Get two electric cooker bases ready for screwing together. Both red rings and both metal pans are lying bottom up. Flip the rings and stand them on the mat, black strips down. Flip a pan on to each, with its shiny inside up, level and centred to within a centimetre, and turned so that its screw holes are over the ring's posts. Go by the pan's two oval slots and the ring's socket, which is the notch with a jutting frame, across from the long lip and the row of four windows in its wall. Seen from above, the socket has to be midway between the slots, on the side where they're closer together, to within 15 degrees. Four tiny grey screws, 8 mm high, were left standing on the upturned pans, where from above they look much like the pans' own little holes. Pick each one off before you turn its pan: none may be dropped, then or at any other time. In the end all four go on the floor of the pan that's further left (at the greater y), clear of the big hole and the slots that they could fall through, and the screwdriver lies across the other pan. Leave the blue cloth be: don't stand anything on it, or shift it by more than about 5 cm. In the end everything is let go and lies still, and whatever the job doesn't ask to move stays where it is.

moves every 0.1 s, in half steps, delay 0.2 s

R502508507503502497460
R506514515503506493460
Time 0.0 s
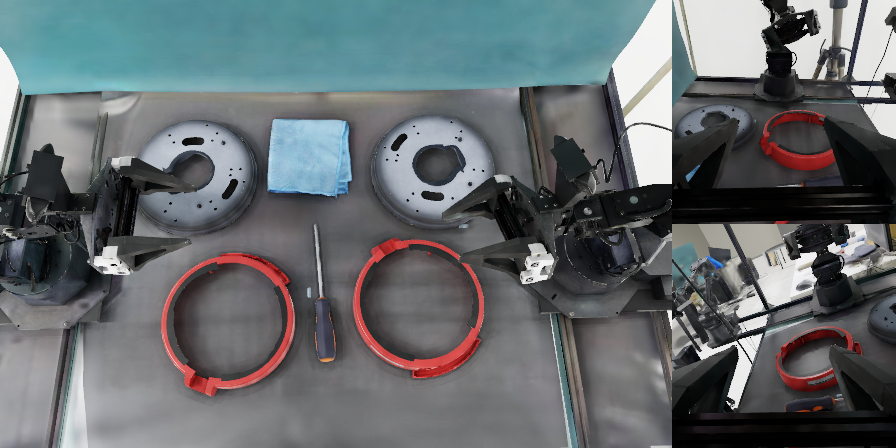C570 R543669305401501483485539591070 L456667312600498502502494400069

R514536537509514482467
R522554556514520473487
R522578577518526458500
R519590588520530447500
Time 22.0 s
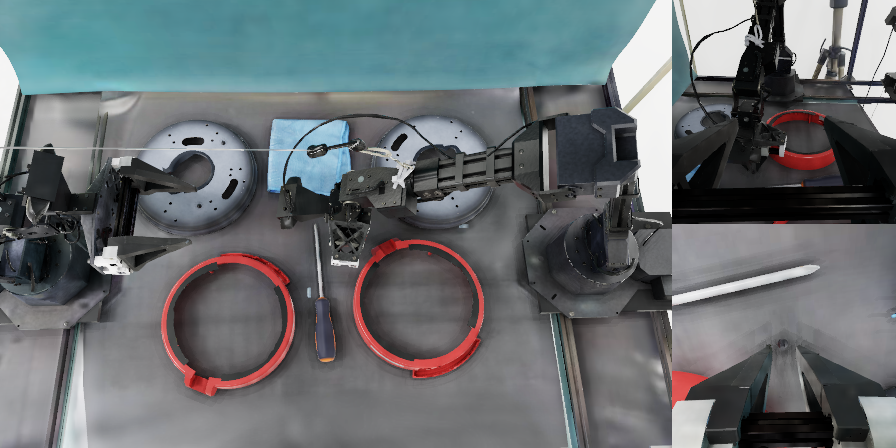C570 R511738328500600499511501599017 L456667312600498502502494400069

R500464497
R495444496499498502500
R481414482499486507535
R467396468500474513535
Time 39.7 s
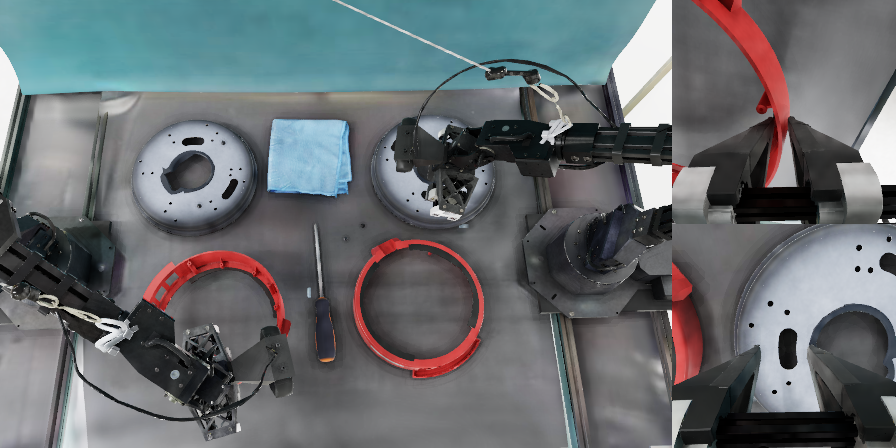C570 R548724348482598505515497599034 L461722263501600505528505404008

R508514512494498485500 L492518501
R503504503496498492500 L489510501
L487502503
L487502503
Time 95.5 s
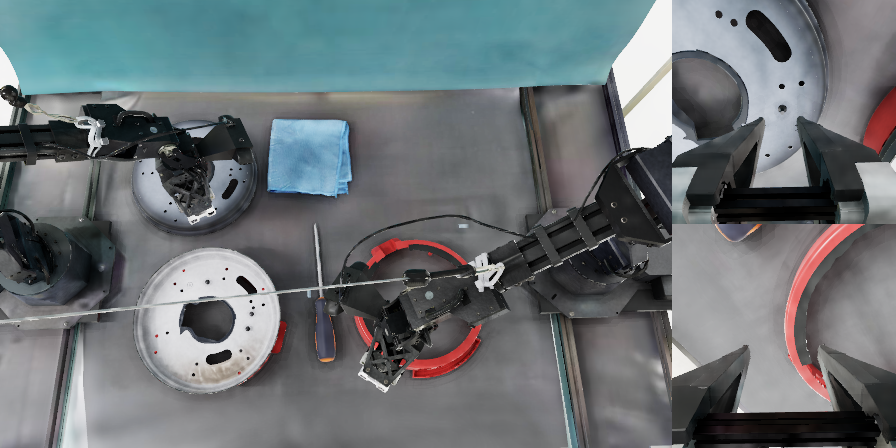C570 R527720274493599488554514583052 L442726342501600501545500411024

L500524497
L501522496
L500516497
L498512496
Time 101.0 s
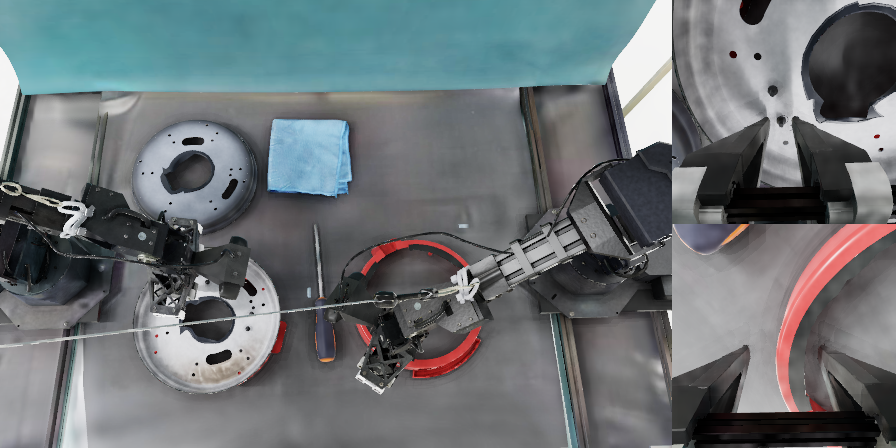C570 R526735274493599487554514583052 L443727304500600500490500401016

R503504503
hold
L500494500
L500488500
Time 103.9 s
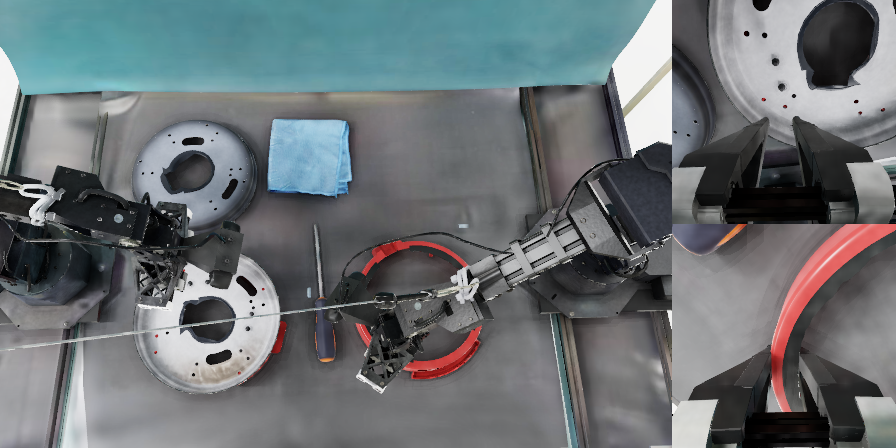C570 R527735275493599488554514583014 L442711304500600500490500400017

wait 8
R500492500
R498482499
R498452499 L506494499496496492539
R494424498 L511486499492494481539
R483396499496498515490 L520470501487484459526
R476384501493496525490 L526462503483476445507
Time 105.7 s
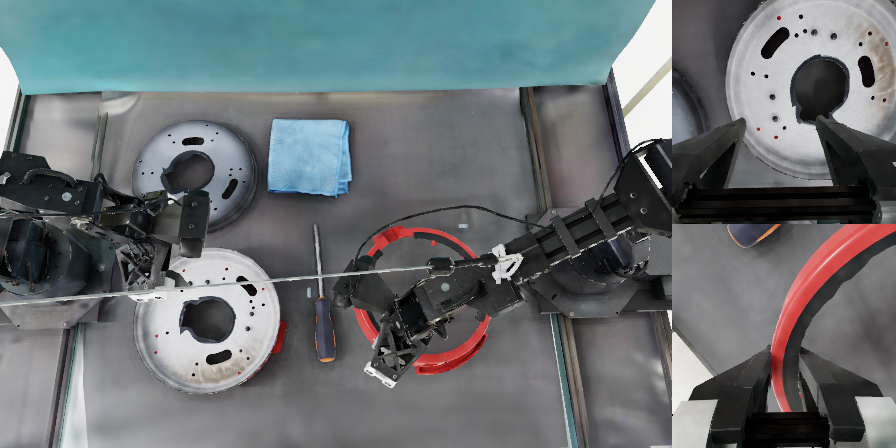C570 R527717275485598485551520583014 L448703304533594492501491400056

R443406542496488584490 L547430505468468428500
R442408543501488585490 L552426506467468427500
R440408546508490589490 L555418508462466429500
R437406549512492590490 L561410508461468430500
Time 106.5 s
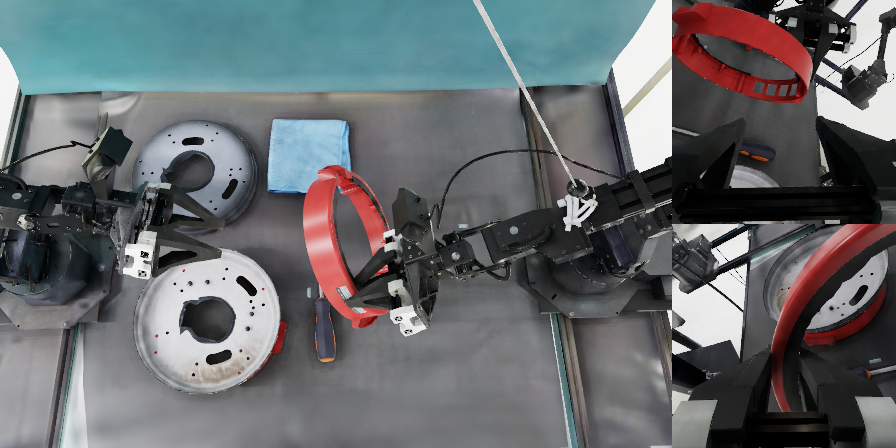C570 R508685289411538477496545589014 L467669306598520495509440420056

R457448540520506555490 L563474502488492480500
R469466529515504538490 L567486500496496489500
R483486515511504519490 L554494497
R491494508507502511490 L541498500
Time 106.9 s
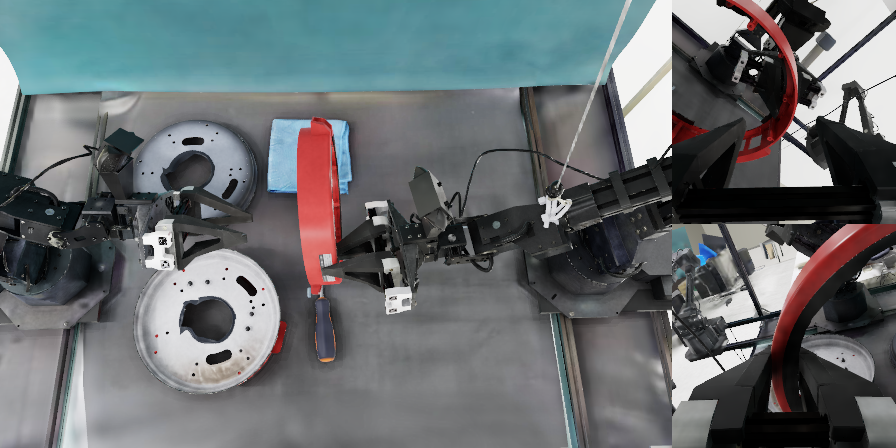C570 R500672297402503482484532594014 L477662306600501503503428431056

R492500507 L524500502
R493502505 L513500503
R493504505 L506498502
R493502505 L505502504
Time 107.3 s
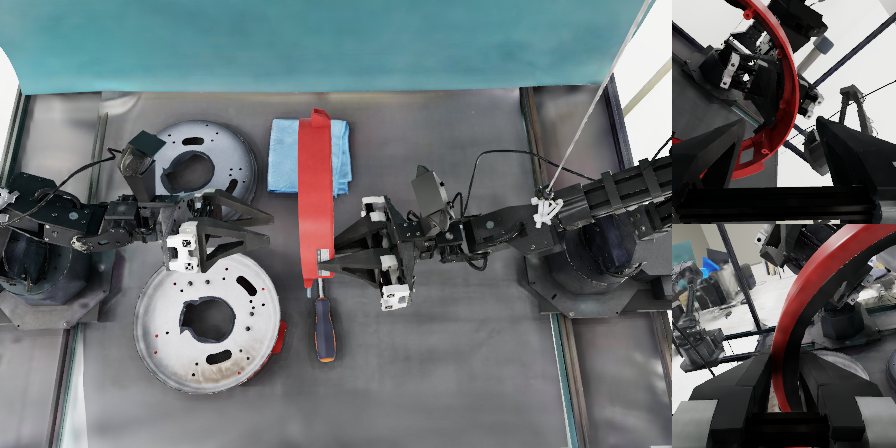C570 R499671297402497483483528594014 L483661306600500503502428431056

R495502506 L504502501
R496498505 L505500504
L503502503
hold
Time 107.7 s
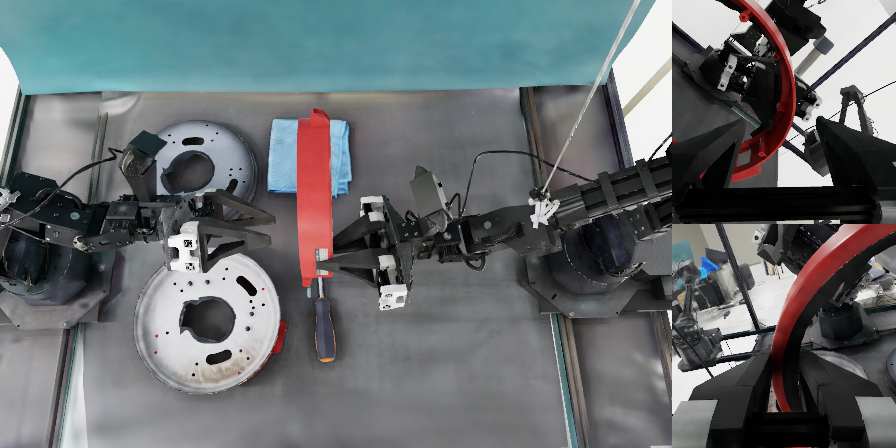C570 R498672298401497483483527595014 L483661306600500503502428431056

hold
hold
hold
hold
R498496499
R498496499
R498496499
R498496499
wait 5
L507496498
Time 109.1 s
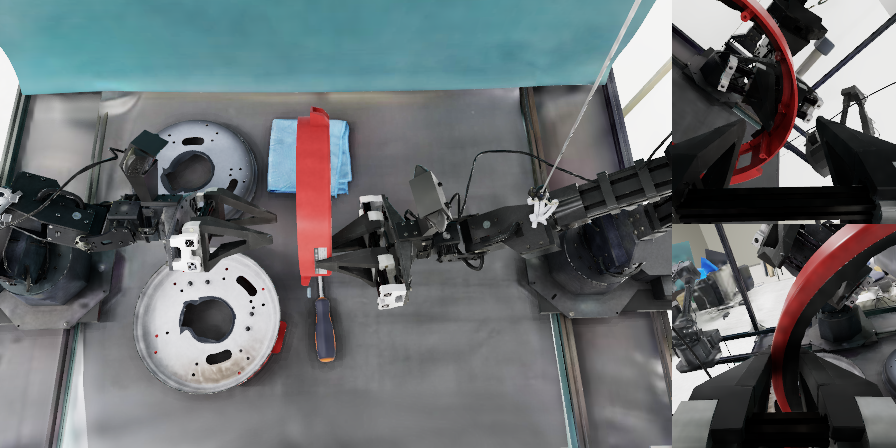C570 R498671298401497483483527595014 L483661306600500503502428430056

L514490496499500502500
L531484494495498503500
L540482491493498505500
L550490492493500505500
L554492490
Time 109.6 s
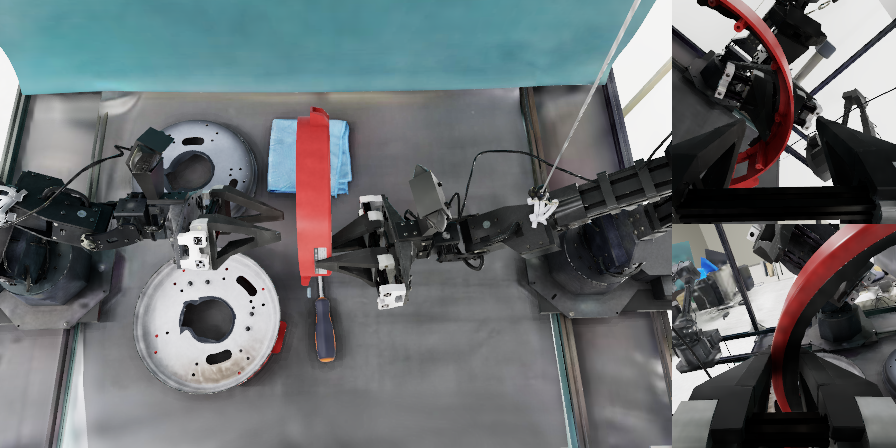C570 R498671298401497484483527595014 L487659306600501505504428431056

L550498492
L544500497
L530502498
L518498499
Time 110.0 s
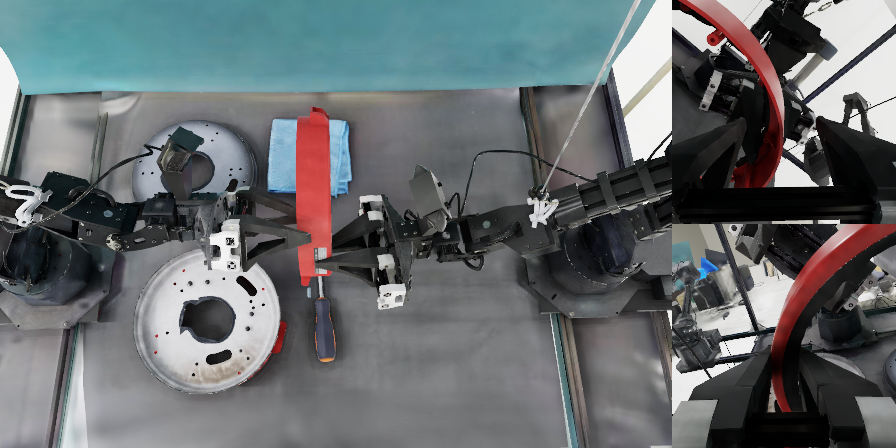C570 R498671298401497484483527595014 L496658305600502504504427432056

L508496499
hold
hold
hold
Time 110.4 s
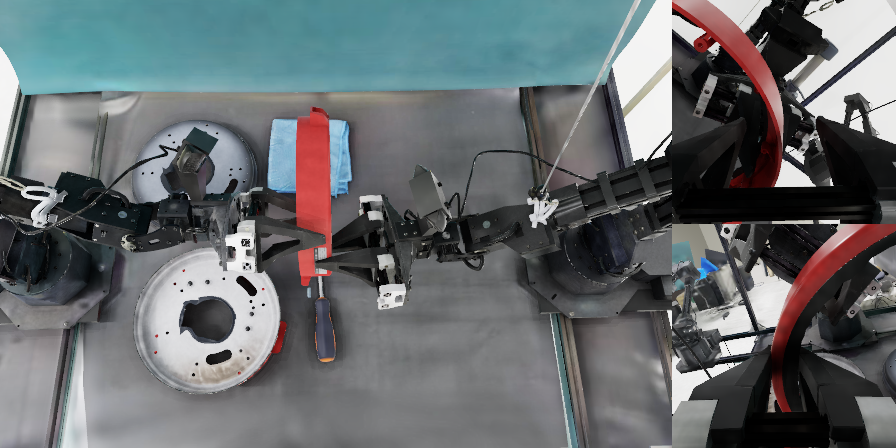C570 R498671298401497484483527595014 L499658305600502504504427431056

L500500500499500502460
L499498502500500500460
L499498502500500500460
L499498502500500500477
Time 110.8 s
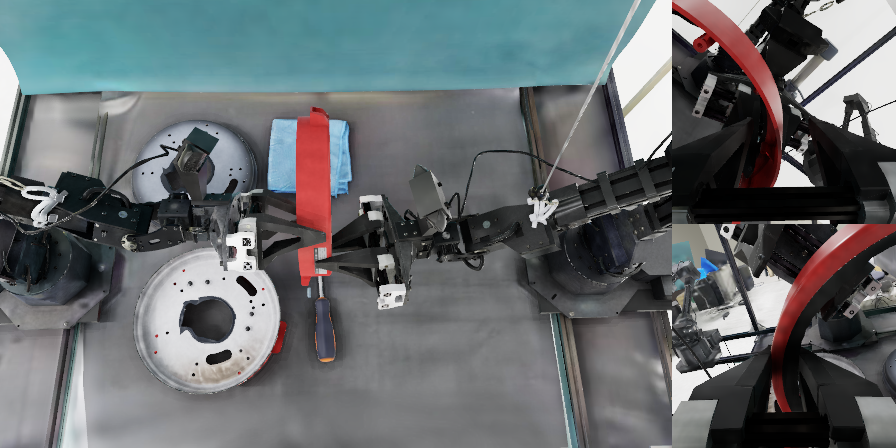C570 R498671298401497484483527595014 L499658305600503504505427432033

L498498499498500499490
L497496497498500499490
L500500497500500500490
L498498499
hold
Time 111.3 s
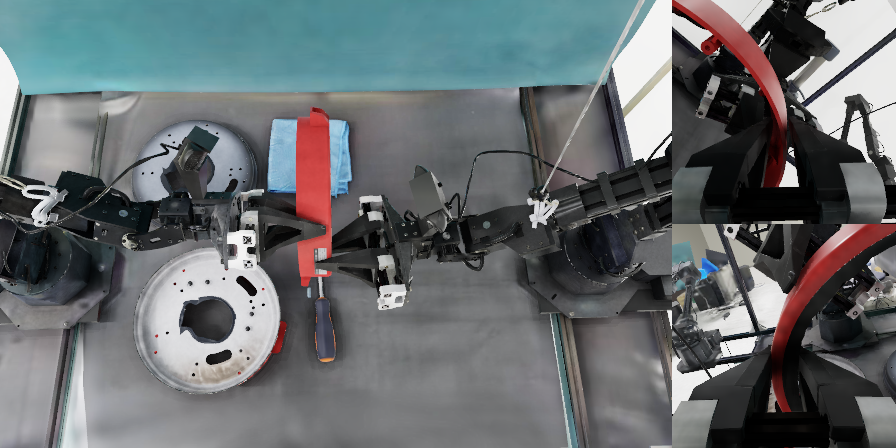C570 R498671298401496483483527595014 L499658305600503504505427432011

hold
hold
hold
hold
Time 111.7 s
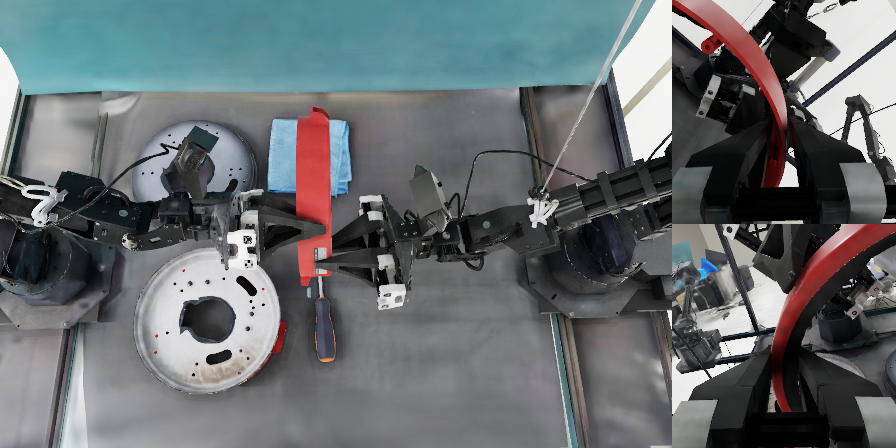C570 R498671298401496484483527595014 L499658306600503505506426432011

R500502500498500499527
R502502501498500499527
R500502500501500498522
R500500500500500500505
hold
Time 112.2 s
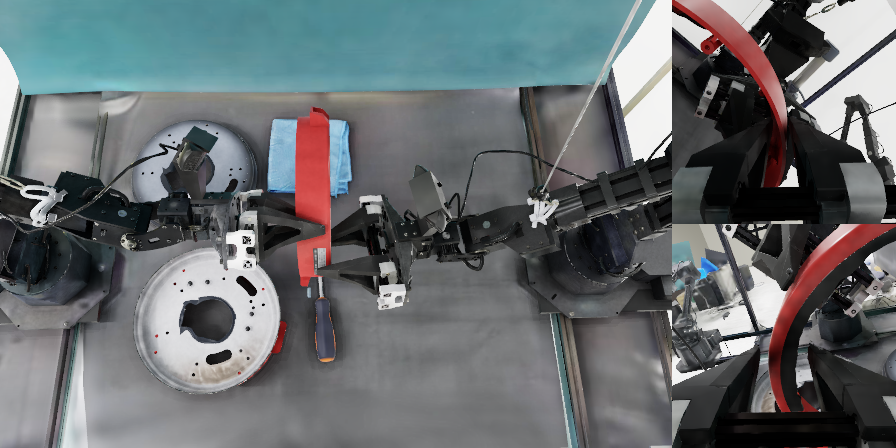C570 R498671298401497483483527595037 L499658305600503504505427432011

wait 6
R512500502
R523500503
R551502507 L493502502
R569502510 L487504500503502500490
R582502510 L485520503517506511490
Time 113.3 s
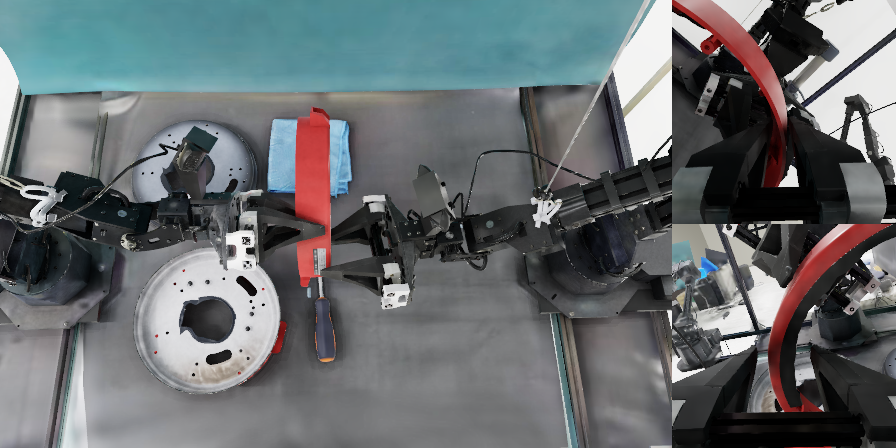C570 R500671298401497483483527595040 L499658305600503504505427432011

R587504506 L486542504530508524490
R587502488500492497500 L500568510551514539490
R586502467501484496500 L511586519564520549490
R596498439501474496500 L522588520571528552490
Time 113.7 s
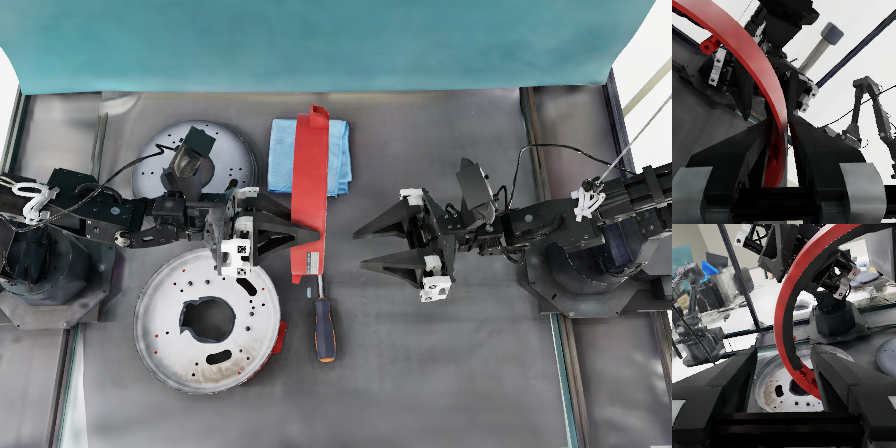C570 R514670301401495484483527595040 L497661304600510500506437422011

R607498422502468494500 L526592521571532555490
R615496408502460494500 L528590520568540555490
R621496405501456496500 L526588519561542555490
R607498415503458497500 L525590520557546554490
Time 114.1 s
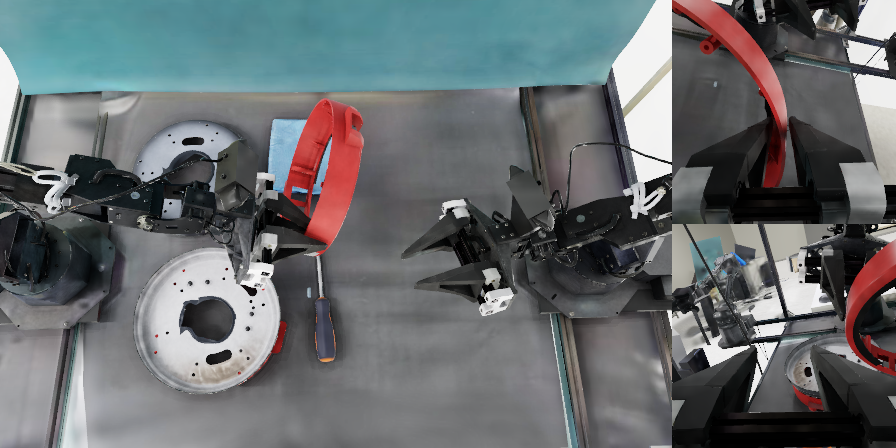C570 R531667291405495470470527591040 L500675306591541494503481402011

R594500424503462497500 L523586519555550552490
R563508448504474495500 L523586519551554554490
R542512464504482495500 L522584520549556555490
R518518481502490494500 L522582520546560555490
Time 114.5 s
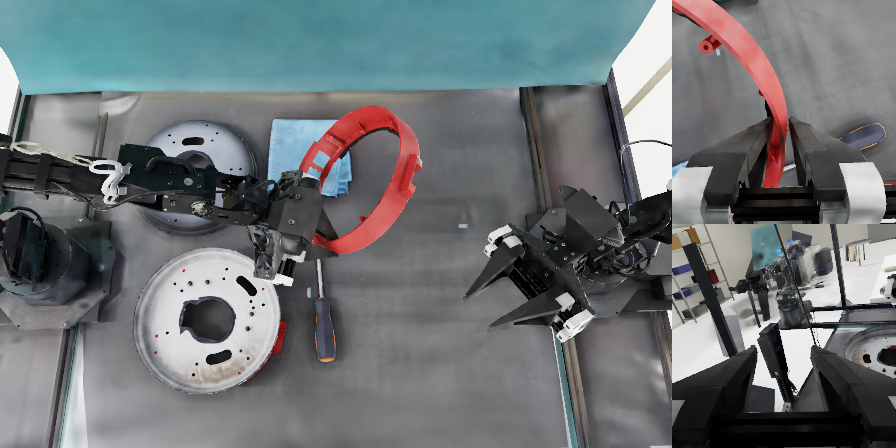C570 R549663278415494448449527582040 L505690308570570490471516406011

R506518489505494494500 L521582522543562552490
R499518494504498495500 L519582521537564553491
R498518496505500497500 L520578516534566553490
R497516497 L516576515528556548491
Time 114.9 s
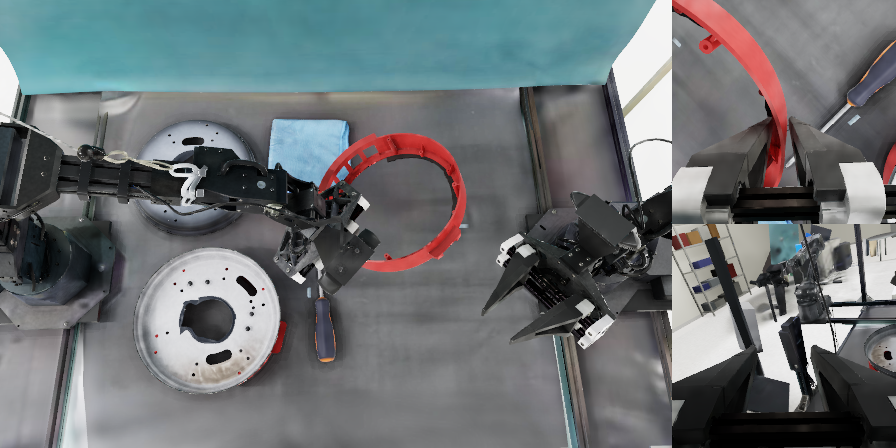C570 R553663275418494443444527578040 L509705311540591493430526433011

R498518496502498494500 L515572510520548542491
R499514494 L508564499511530527491
R498510496 L504558498506516515491
R498506499 L501542496502504507491
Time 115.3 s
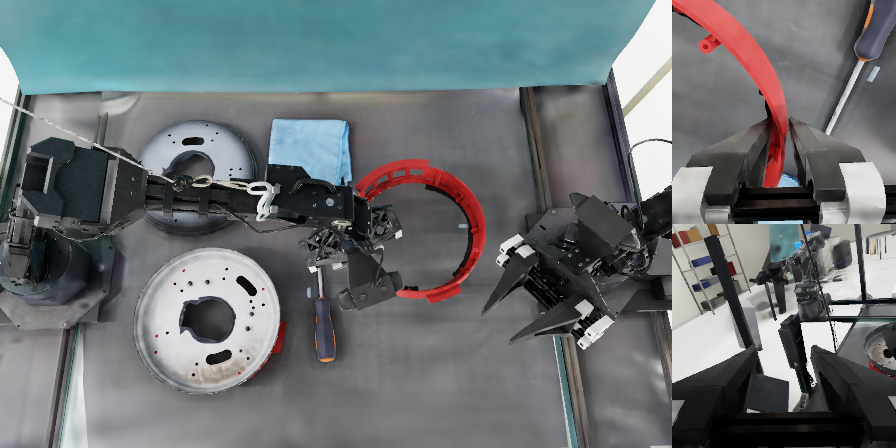C570 R553664275418495443444527578040 L513720314512599501406512467011

L501528498
L501510496
L498500496
L497498495
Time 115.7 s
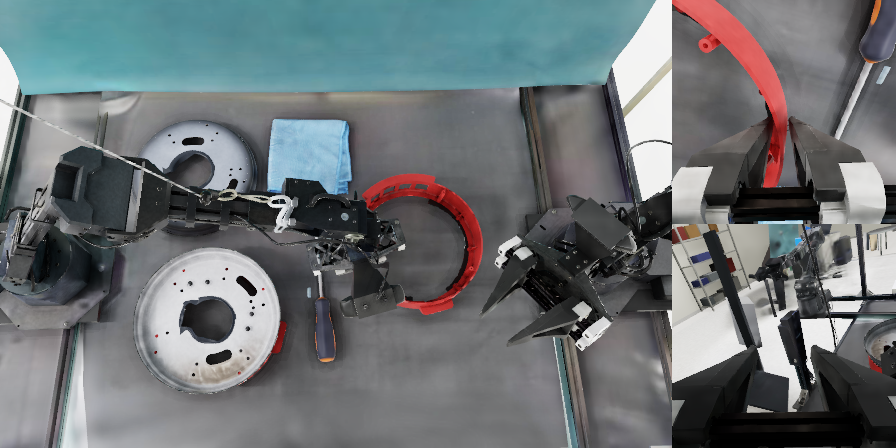C570 R553665275418497443444527578040 L514728314507600503404508472011

L495498496
L495498493
L495496493
L495498496
L495498496
L497496497
L497496500
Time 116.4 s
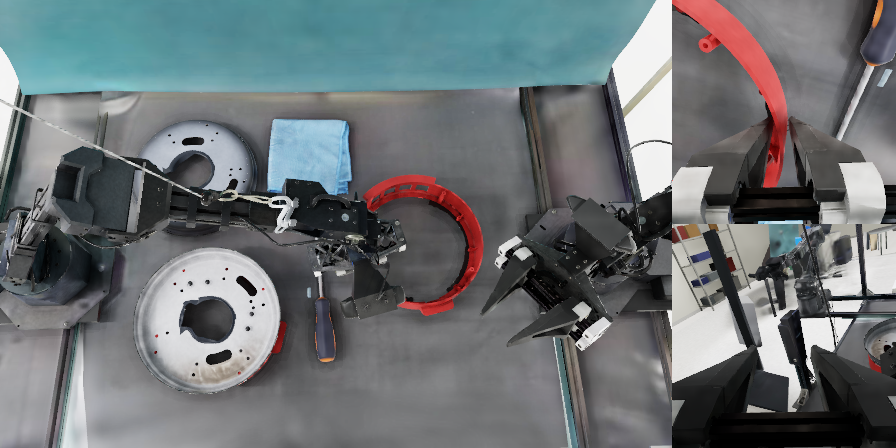C570 R553665275418497443444527578040 L514728314507600503404508472011

L498496499
L498496499
hold
L500496500
L502496501
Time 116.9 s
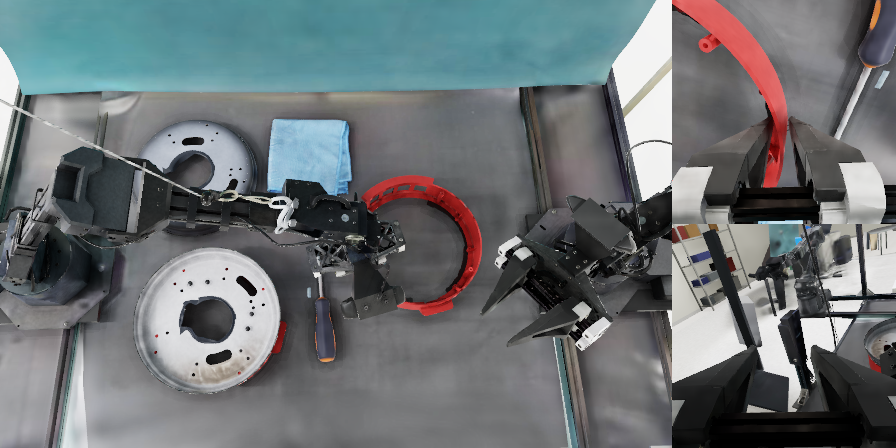C570 R553665275418497443444527578040 L513728314507600502405507471011

L501494498
L502496501
L502494501
L502494501
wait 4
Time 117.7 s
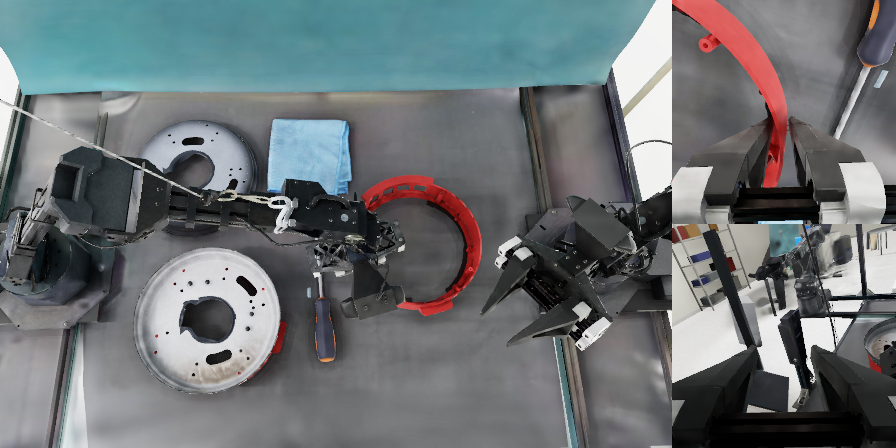C570 R553665275418497443444527578040 L513728314507600502405507471011

L500504500
L500510500
L498518496502500504491
L496528492505500507491
L495536491505500509491
L498544490505500509491
L499544494505500507491
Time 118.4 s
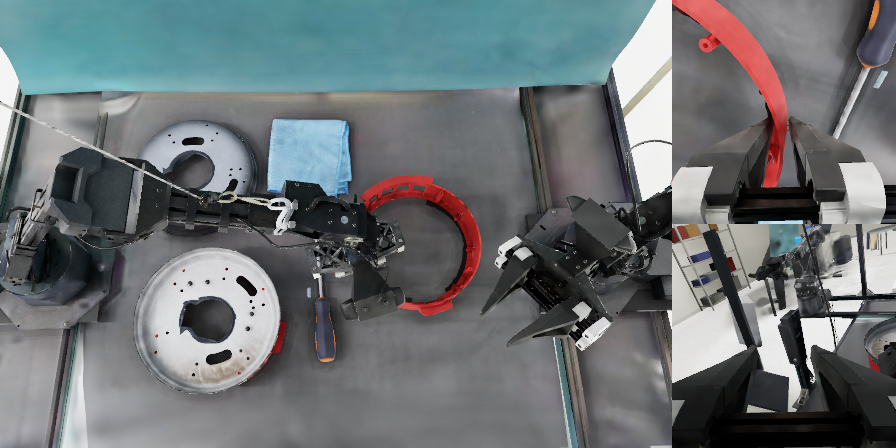C570 R553665275418497443444527578040 L513729313506600504405507470011

L501540498
L503532500
L500532500
L496530502
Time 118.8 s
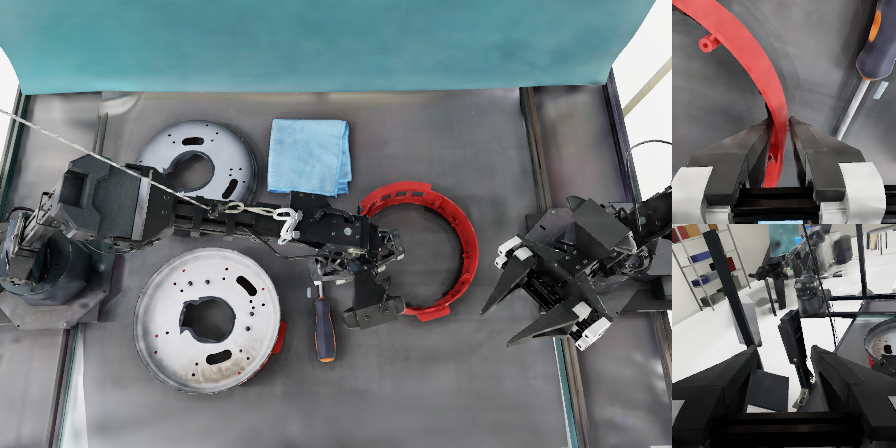C570 R553665275418497443444527578040 L513732312505600506405506470011

L496528499
L497526500
L496528502
L494528501
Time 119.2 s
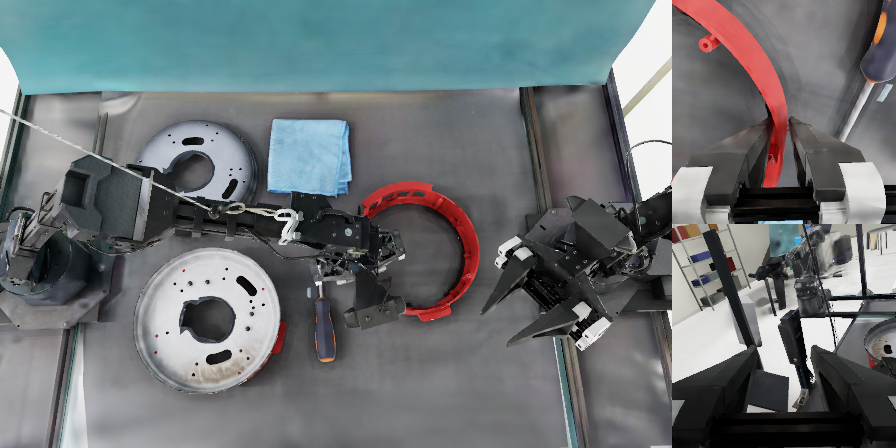C570 R553665275418497443444527578040 L514733312505600506405507470011

L497518500
L499510502
L498506499
L497506500
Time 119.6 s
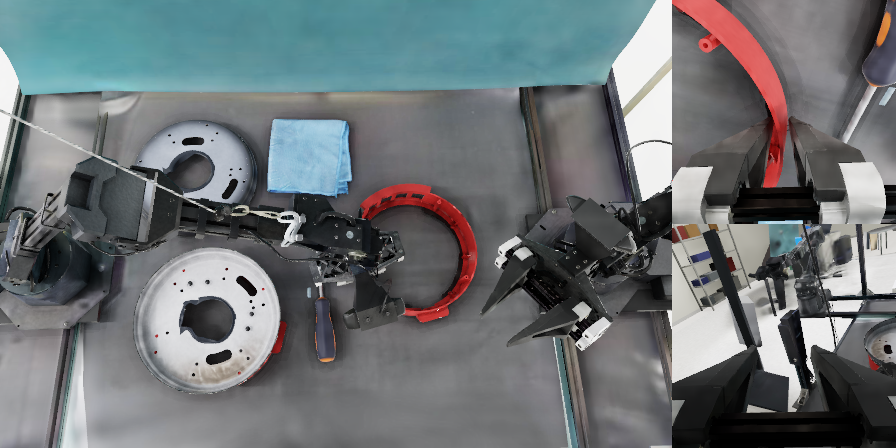C570 R553665275418497443444527578040 L513735312504600506405505471011

L497504500
hold
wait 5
L501500498500500500529
L500500500499500502529
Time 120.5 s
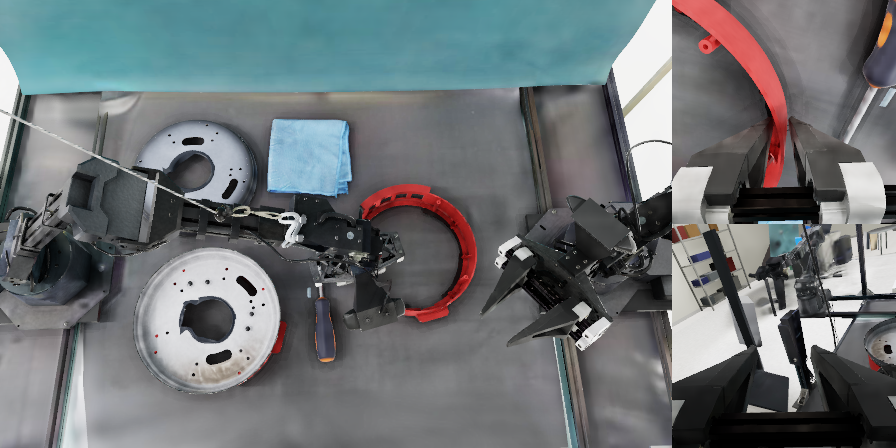C570 R553665275418497443444527578040 L513736312503600506405505471011

L500498500500500500522
hold
L503496500
L503496500
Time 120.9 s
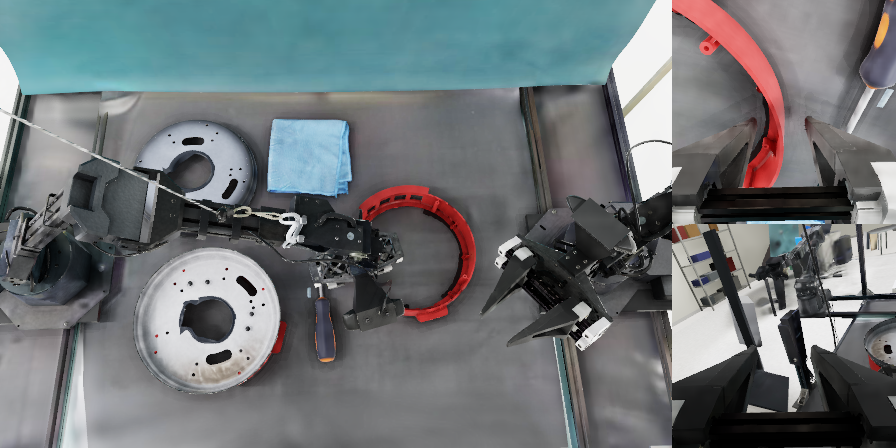C570 R553665275418497443444527578040 L513736312502600506405504470038

L503484500
L503472500
L503444503
L507414501
L499402507498496496500
L489402514498494496500
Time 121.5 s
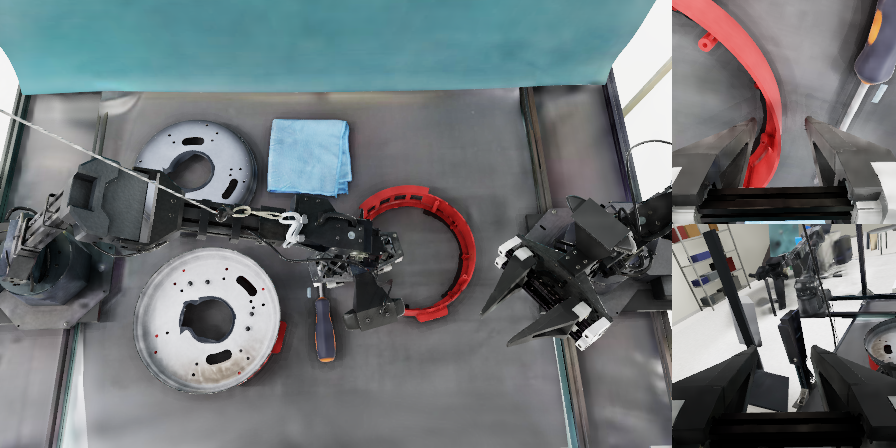C570 R553665275418497443444527578040 L512734312500600506405502470038

L460430540498482499500
L434452563499472502500
L400478592497458503500
L379492605498450506500
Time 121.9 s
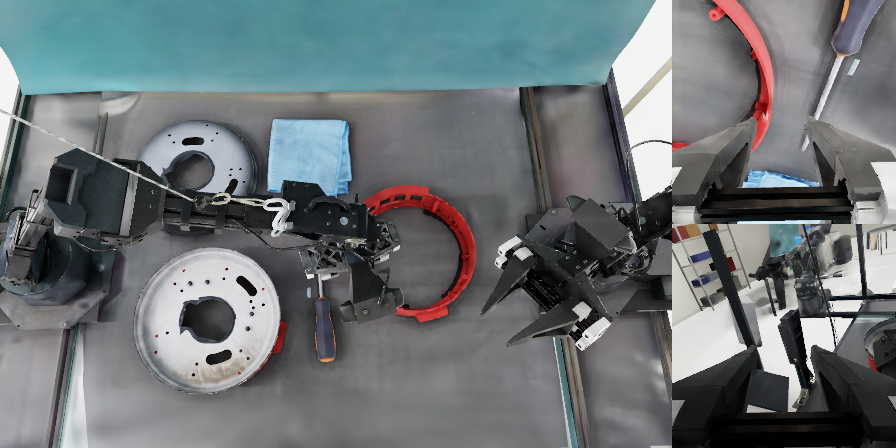C570 R553665275418497443444527578040 L508722314499600506406501466038

L369496608496444505500
L367500608497442503500
L363502606497438500500
L362504604497434500500
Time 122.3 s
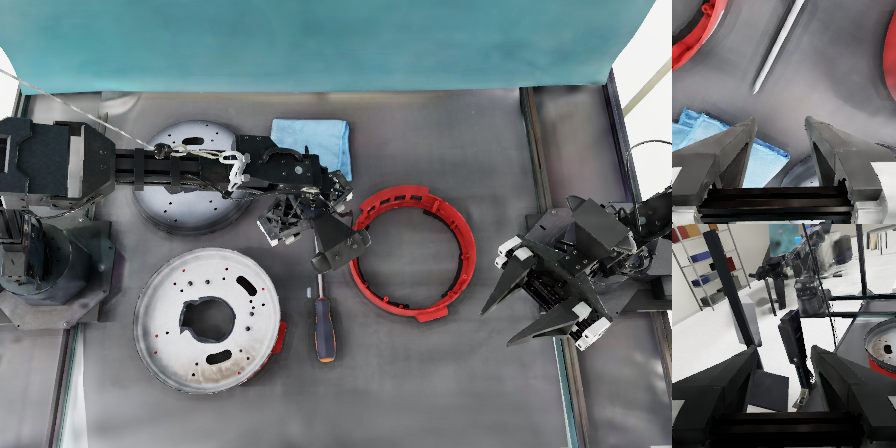C570 R553665275418497443444527578040 L488721331494600503420497440038

L363506603500430497500
L363508603500428497500
L364510601499426494500
L366512600501424493500
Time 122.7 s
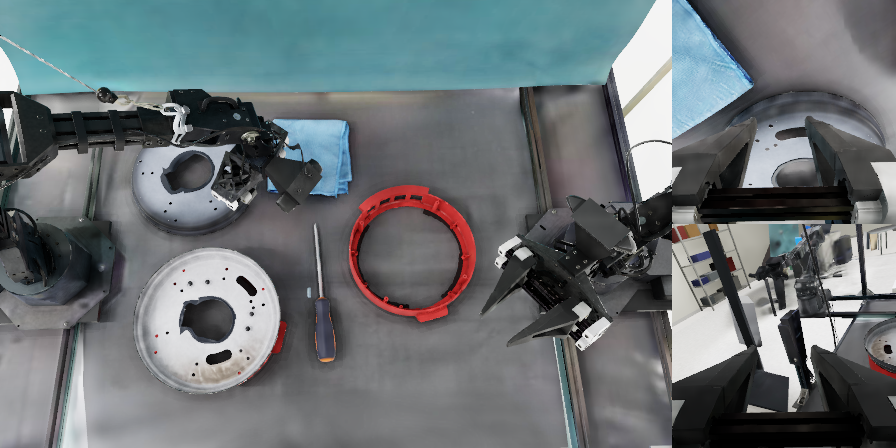C570 R553665275418497443444527578040 L465722349494600500450497414038

L380514585502432494500
L395516572502440494500
L427528546500458497500
L453536529501472498500
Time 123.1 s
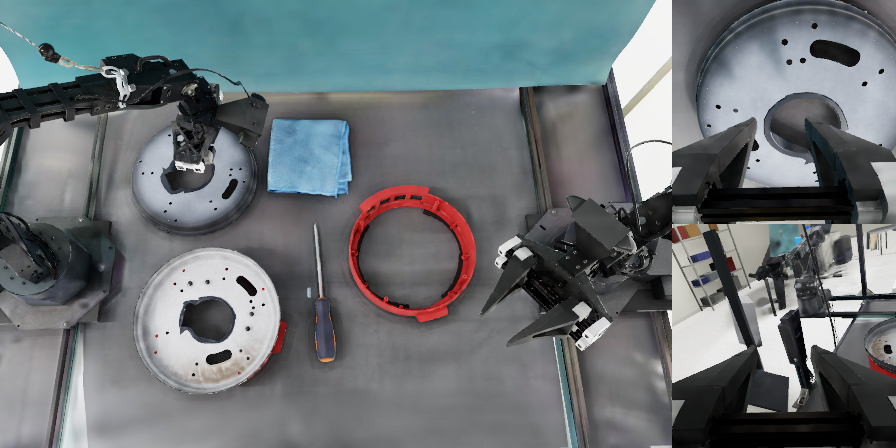C570 R553665275418497443444527578040 L444723366499600500490500400038

L474536513500486500500
L485536503499494502500
L488528498496496502500
L488520498
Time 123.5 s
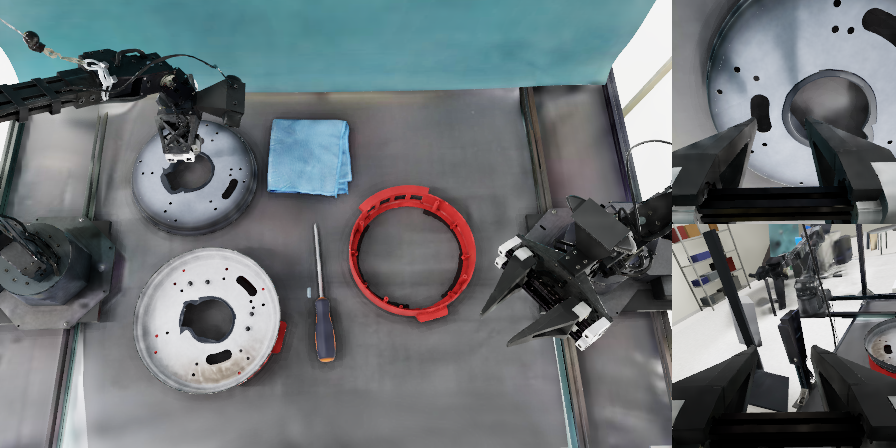C570 R553665275418497443444527578040 L438727371502600502505502400038

L488514498
L487514500
L487514500496498505500
L491512498
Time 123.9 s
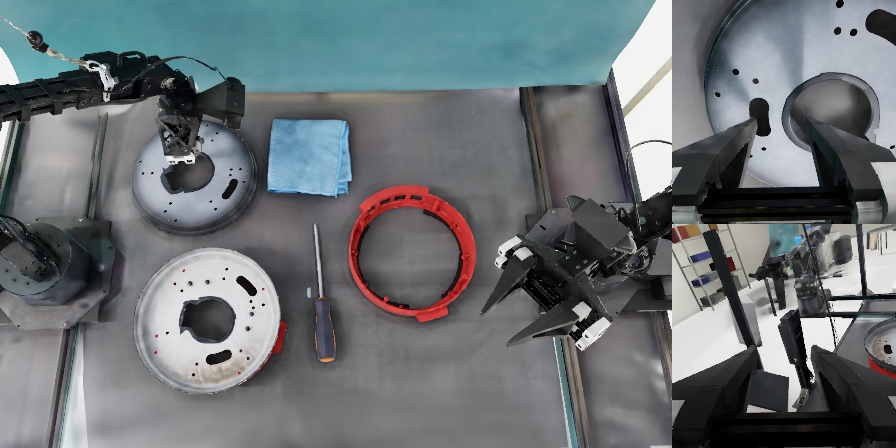C570 R553665275418497443444527578040 L437728371502600502505501400038

L494508498
hold
hold
hold
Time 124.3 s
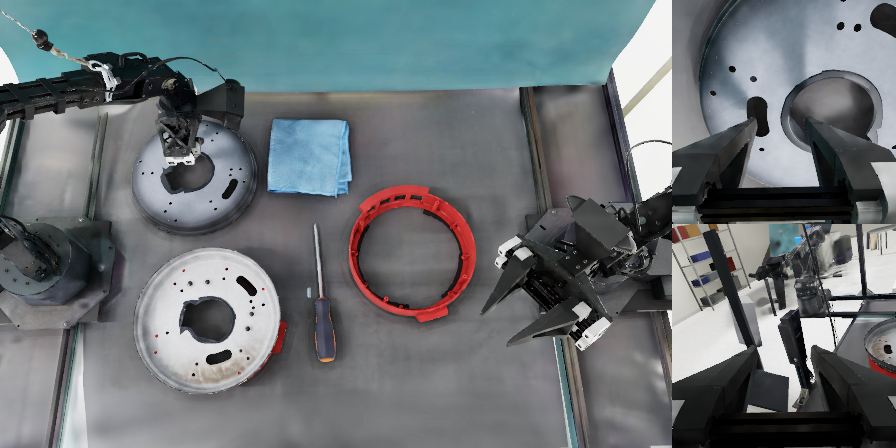C570 R553665275418497443444527578040 L436730370500600500506500400038

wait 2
L500500500500500500493
L500502500500498500493
L500504500
L498504499
hold
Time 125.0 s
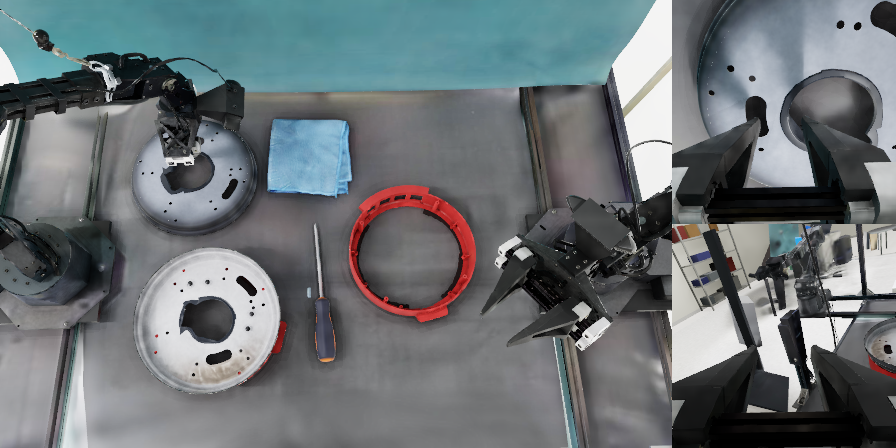C570 R553665275418497443444527578040 L436730370500600500506500400032

hold
hold
hold
hold
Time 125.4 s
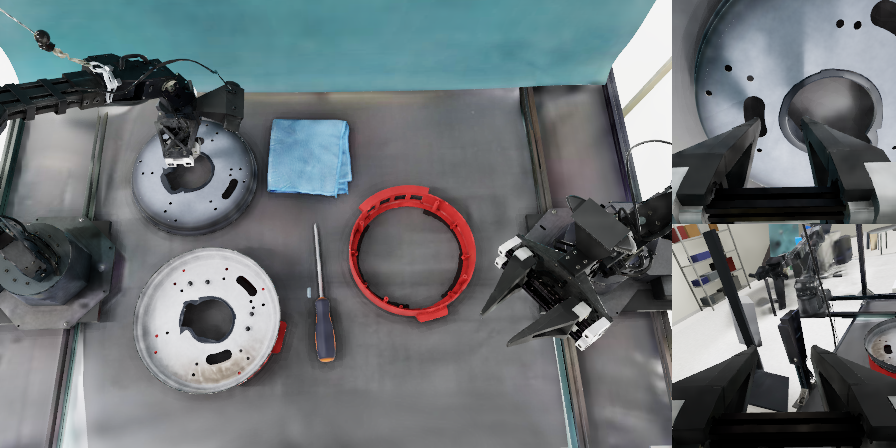C570 R553665275418497443444527578040 L436731370500600500506500400031

L500502500
L500506500
L500510500
L502512501
L502514501
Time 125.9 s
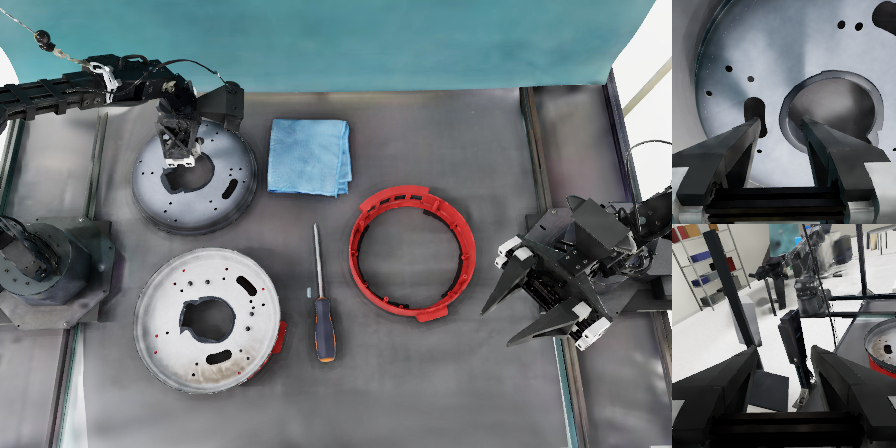C570 R553665275418497443444527578040 L436731370500600500507500400031

L500514500
L500514500
L500510500
L500506500
